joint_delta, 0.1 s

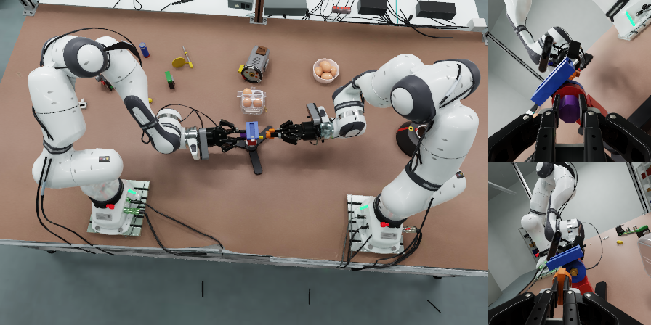R joints 23 23 5 -148 108 96 -147, 260 -84 151, -15 99 0, 89 13 -44, 10. L joints 12 43 -46 -148 -126 111 -117, 254 37 137, 11 -99 4, -68 -10 -73, 26. Camera -302 10 1276, 36 1 -93, 6 -100 1

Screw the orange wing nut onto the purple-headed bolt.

R505546514535532505519490 L498503509494493512502474
